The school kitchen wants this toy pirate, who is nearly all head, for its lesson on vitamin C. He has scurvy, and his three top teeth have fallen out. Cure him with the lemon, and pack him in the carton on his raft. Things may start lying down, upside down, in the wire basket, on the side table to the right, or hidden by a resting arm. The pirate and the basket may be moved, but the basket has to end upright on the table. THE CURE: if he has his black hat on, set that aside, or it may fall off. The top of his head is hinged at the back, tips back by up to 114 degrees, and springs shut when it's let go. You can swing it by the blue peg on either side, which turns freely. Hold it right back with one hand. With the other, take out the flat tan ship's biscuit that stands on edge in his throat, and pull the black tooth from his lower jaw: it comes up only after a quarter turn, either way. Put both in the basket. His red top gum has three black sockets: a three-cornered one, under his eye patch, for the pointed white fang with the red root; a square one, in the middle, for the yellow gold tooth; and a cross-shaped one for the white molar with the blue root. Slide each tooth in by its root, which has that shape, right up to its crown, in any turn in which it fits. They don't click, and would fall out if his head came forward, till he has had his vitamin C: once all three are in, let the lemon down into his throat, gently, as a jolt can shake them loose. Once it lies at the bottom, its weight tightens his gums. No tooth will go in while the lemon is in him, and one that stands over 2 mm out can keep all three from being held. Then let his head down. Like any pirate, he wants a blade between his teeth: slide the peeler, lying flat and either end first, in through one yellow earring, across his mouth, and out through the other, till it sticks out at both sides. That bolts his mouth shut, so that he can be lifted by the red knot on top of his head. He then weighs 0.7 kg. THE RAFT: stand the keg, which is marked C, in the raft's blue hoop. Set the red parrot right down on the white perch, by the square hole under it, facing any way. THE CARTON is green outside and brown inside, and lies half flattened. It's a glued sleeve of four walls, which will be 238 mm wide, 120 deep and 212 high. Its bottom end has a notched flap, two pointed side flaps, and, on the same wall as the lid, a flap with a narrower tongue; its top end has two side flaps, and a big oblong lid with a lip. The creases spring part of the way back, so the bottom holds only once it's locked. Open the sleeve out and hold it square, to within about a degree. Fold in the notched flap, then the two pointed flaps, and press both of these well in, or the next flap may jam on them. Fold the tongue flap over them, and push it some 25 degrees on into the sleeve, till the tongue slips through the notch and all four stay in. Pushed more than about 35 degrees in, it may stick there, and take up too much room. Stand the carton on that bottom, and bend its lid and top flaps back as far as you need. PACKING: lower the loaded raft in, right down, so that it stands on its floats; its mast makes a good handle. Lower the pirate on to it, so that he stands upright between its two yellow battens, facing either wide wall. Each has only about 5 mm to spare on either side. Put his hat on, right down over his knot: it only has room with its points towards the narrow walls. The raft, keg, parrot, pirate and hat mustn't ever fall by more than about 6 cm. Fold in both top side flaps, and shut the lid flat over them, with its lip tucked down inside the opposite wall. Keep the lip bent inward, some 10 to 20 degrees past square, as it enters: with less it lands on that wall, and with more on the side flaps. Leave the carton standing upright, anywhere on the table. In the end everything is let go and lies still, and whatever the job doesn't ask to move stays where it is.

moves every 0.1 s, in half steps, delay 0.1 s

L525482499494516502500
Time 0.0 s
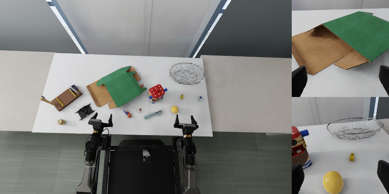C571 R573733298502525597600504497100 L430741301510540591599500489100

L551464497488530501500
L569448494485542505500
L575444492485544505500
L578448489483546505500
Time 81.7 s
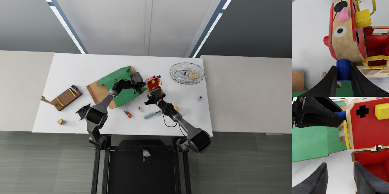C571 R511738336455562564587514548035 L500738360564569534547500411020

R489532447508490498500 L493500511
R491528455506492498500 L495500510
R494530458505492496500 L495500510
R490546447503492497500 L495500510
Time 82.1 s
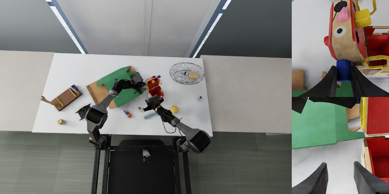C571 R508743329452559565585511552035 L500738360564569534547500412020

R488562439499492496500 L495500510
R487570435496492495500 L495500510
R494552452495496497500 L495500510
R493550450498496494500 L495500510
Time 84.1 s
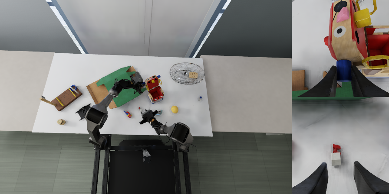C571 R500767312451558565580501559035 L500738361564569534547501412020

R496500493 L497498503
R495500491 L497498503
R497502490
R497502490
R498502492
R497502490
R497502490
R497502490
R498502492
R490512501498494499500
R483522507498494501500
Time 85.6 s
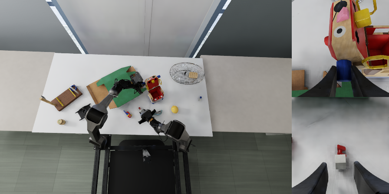C571 R497772314448557563578501563035 L500738361564569534547500412020

R493510511
R491510511
R491510511
R493508511
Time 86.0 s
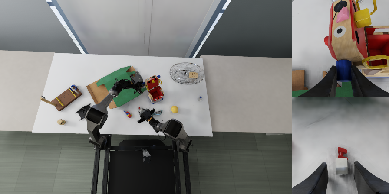C571 R495774316448557563578501563035 L500738361564569534547500412020

R496504507498498501492
R499502502498498501492
R501500502498500501485
R502500499500500500485
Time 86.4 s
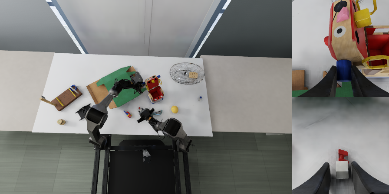C571 R495774317447557563577502563024 L500738361564569534547500412020

R502500499499500498486
R502500499498500499489
R502502499498500499490
R502502499498500499494
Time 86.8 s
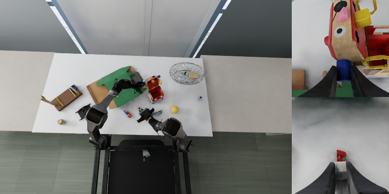C571 R494774317447556563577501563015 L500738361564569534547500412020

R502500499498500499494
R502500499498500499494
hold
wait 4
R503502497
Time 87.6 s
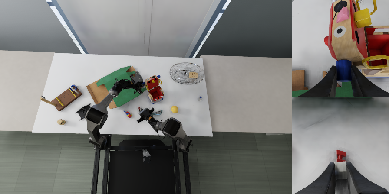C571 R494774317447557563577502563015 L500738361564569534547500412020

R503502497
hold
hold
R503502497
hold
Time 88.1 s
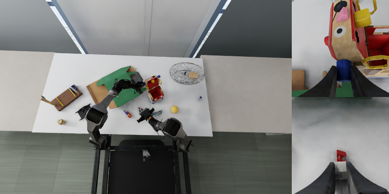C571 R494774317447557563577502563015 L500738361564569534547500412020

hold
R510470499498502501490
R519440501496504501490
R547414509489512505490
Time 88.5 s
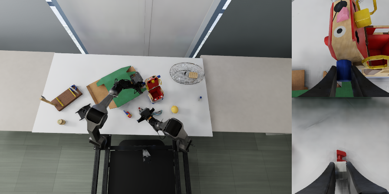C571 R496768317447558562578504563015 L500738361564569534547500412020

R572404518484518509490
R587404533480526510490
R588404543478528511490
R564424540481522508490
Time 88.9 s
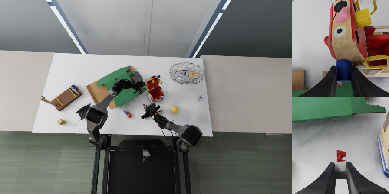C571 R508754321452562563585513551015 L500738361564569534547500412020

R538438537487516506490
R534432552485516506490
R542418573483520505490
R542418577481520506490
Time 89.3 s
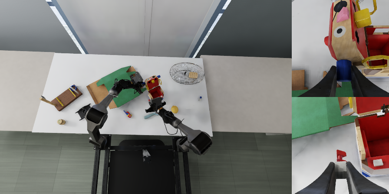C571 R517742332458568561590521538015 L500738361564569534547500412020

R535428569480516504490
R529442564478510504490
R528452567477506507490
R527462569473502508490
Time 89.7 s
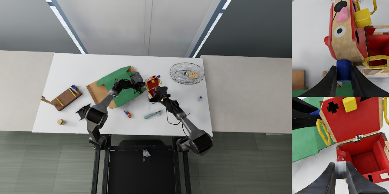C571 R522732342461573556592527530015 L500738361564569534547500412020

R514476548481500508490
R517478549480496510490
R520480553479492513490
R523478556479490514490
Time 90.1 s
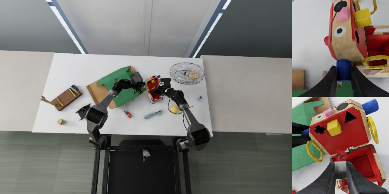C571 R527727352456578545590536526015 L500738361564569534547500412020

R514482542483492513490
R501494537488494510490
R490502536494494508490
R486506536498496507490
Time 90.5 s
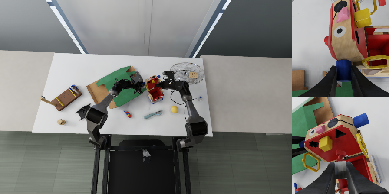C571 R529726357452579538588541525015 L500738361564569534547500412020

R488504529500496506490
R488502524
R488502522
R486504523
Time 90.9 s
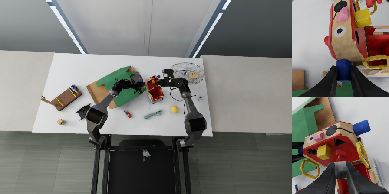C571 R528728360450578537587543526015 L500738361564569534547500412020

R484504524
R482504522
R482502518
R485500513
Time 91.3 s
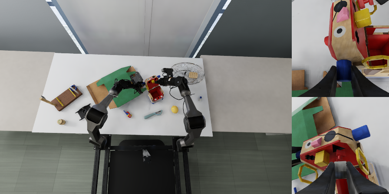C571 R527729362450578537587543526015 L500739361564569534547500412020

R486498510
R488496510
R488496508
R488498508
R488498508
R488498508
R488498508
R488498508
R488498508
R492498507
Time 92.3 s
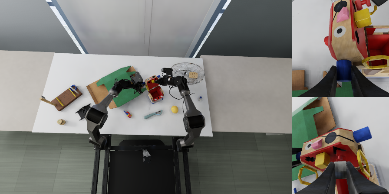C571 R527729363450578537586543526015 L500739361564569534547500412020

R495496506
R497496505
R500496506
R499498504
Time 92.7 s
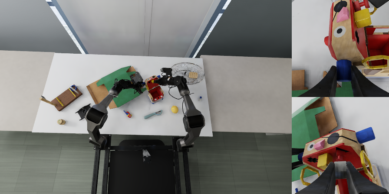C571 R526729363449578537586544526015 L500739361564569534547500412020

R499498504
R499498504
R499498504
R499498504
R499498504
R499498504
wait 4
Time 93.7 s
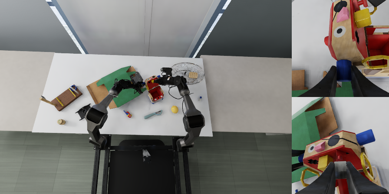C571 R526728364449577537586544526015 L500739361564569534547500412020

hold
R501502496
R502504493
R502508493
R502510491
R501508496
R499506498
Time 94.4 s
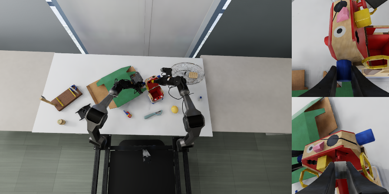C571 R526729364449577538586544526015 L500739361564569534547500412020

R496506501
R495508504
R497506503
R499506502
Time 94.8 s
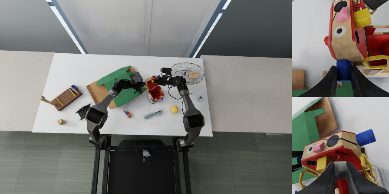C571 R525730364449577538586544526015 L500739361563569534547501412020

R500506500
R500504500
R501504498
R501504498
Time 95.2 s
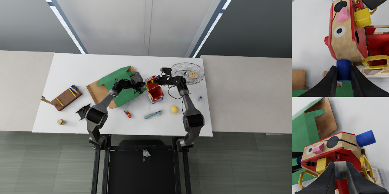C571 R525730364449577538586544526015 L500739361563569534547501412020

R499504498
R499504498
R499504498
R499504498
R501504496
R501504498
R501504498
R502502493
R505502488
R504502486
R506502484
R504504486
R502506491
R501506496
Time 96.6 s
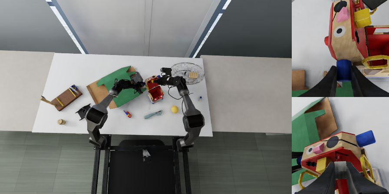C571 R525730364449577539586544526015 L500739361563569534547501412020

R498508499
R498508499
R499508498
R501506496
R501506496
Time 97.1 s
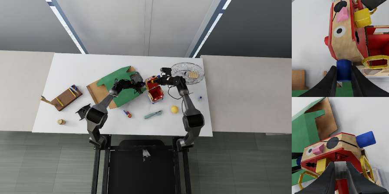C571 R525730365449577539586544526015 L500739361563569534547501412020

R501506496
R501506496
R501506496
R501506496
R501506496
R501506496
R501506496
R501506496
R501506496
R499508502
R495510506496500499490
R494510508
R495510510
R495510512
R495510510
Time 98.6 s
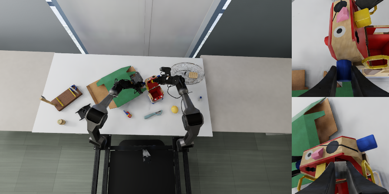C571 R524731367449577538586545526015 L500739361563569534547501412020

R497508505
R499506502
R500506500
R500506500
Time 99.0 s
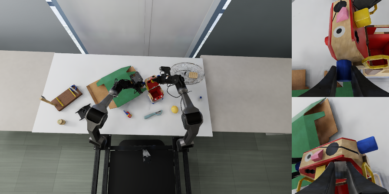C571 R523731367448577538586545526015 L499739361563569535548501412020

R500506500
R502506499
R502506499
R502506499
R502506499
R502506499
R500506500
R500506500
R500506500
R500506500
R500504500
R502506499498500499514
R502504499499500498508
R502504499
R501496502
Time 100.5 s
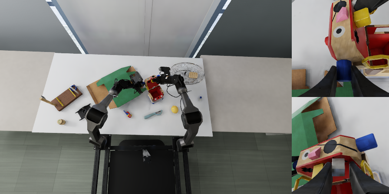C571 R523733367449578536586544526023 L499739361563569535548501412020

R501494502
R501494502
R501494504
R501494504
R501494504
R501494502
R501494502
R501494502
R501494504
R501494504
R501494502
R518474482
R535452463503504497500
R560456457511512488515
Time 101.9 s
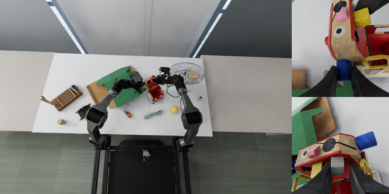C571 R525732365450579535586543525023 L499739361563569535548501412020

R580466462518520482515
R574480476518520482509
R577492486522522481500
R581498484525522478500
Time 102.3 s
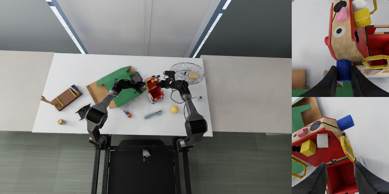C571 R535731358462581544592533520037 L499739361563569535548501412020

R576496488525520480500
R580498487525518480500
R583502486527518479500
R585504485527518477500
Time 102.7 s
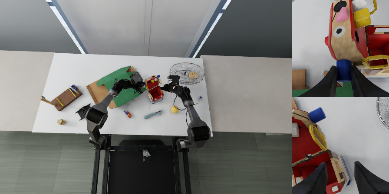C571 R549735353478580556598517514037 L499739361563569535548501412020

R587506485527518477500
R587508485525516480500
R587510485525514480500
R564500491521510486500
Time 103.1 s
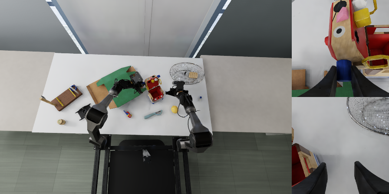C571 R561740350491577563600506508037 L499739361563569535548501412020

R564500491520514490500
R569504488521518494500
R556502492520516496500
R560504491520518496500
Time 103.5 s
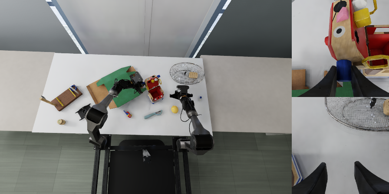C571 R571744347500573568600500501037 L499739361563569535548501412020

R566506489520520498500
R576512484520524498500
R559504489518518497500
R550500493517514495500
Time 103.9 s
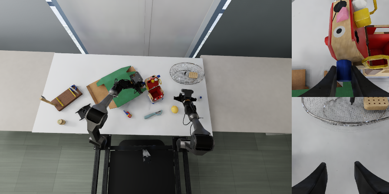C571 R581748343508569572600499490037 L499739361563569535548501412020

R544500495515514495500
R559512489513516494500
R572524483510516493500
R582530480510518493500
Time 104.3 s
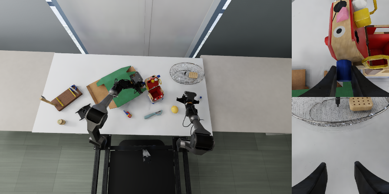C571 R589751341515565574598497483037 L499739361563569535548501412020

R561520486508512493500
R561518486509512495500
R566520485509512495500
R577528479510514497500
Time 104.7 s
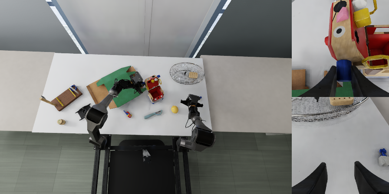C571 R601758337523563574597494475037 L499739361563569535548501412020

R560520484510510497500
R560518484513510500500
R560518484513512502500
R562518484513512502500
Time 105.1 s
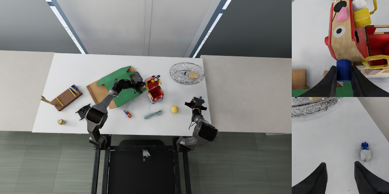C571 R611763334528560575595496468037 L499739361563569535548501412020

R554514486511510503500
R537506491509506502500
R527504500509504502500
R524504510508504500500
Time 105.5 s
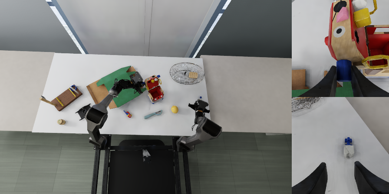C571 R616767332529560575594498465037 L499739361563569535548501412020

R525504514508504500500
R526498517508504498500
R528494517508504498500
R525494515508504498500
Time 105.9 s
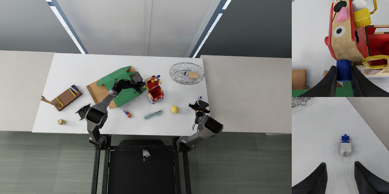C571 R618769333529560575593499464037 L499739361563569535548501412020

R525494514510504497500
R523494514510504497500
R520490513510504497500
R518486511508502498500
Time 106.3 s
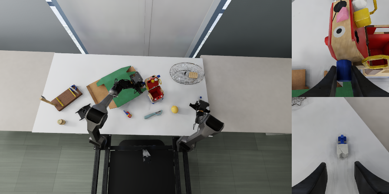C571 R620771334530559575593500463037 L499739361563569535548501412020

R515484510507502496500
R513484509507502496500
R511486507505502496500
R511486507506502498500
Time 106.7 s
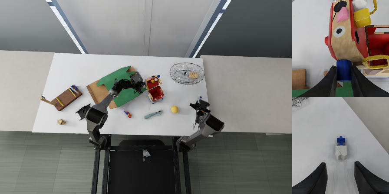C571 R621771335530559575593500463037 L499739361563569535548501412020

R511486507506502498500
R512486507506502498500
R511486507505502496500
R511486507505502496500
R511486507505502496500
R511486507506502498500
R511486507506502498500
R511486507505502496500
R516490520513504494500
R521494529519504492500
R525492536522504489500
R525488534522504489500
R523484527517504489500
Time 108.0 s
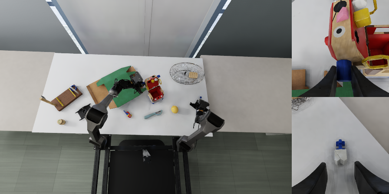C571 R622773338532553579592501462037 L499739361563569535548501412020

R519486523514504492500
R519486523510502493500
R518490524508502493500
R517490522507502494500
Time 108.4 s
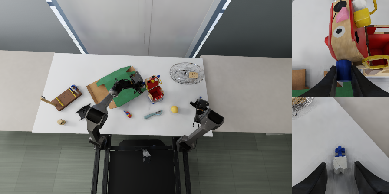C571 R624774341533550580592501461037 L499739361563569535548501412020

R516490520507502494500
R515486514507502494492
R514486511507502496492
R511484507505502496485
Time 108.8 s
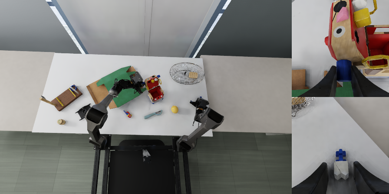C571 R624775342533550580592501462031 L499739361563569535548501412020

R511482507505502496485
R511482507507502496485
R512482507507502496488
R512482507507502496489
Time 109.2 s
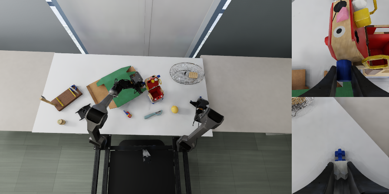C571 R624775342533550580592501462017 L499739361563569535548501412020

R512482507507502496493
R512482507507504496493
R512482507507504496493
R512482507507502496490
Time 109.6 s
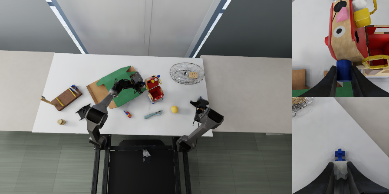C571 R624775342533550580592501461017 L499739361563569535548501412020

R511482507505502496490
R511482507507502496490
R512482507507502496490
R511482507507502496490
R511482507507502496490
R512482507507502496490
R511482507507502496490
R512482507507502496490
R512482507505502496490
R512482507505502496490
R512482507507502496490
R498454507503500495490
R484424509501498496490
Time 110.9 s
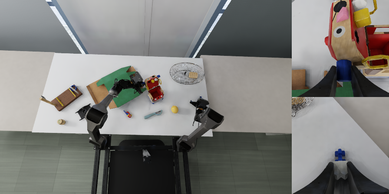C571 R624774342533550580592501461017 L499739361563569535548501412020

R459420508497492497490
R435436507493488498490
R423452502491486498490
R442464501493490498490
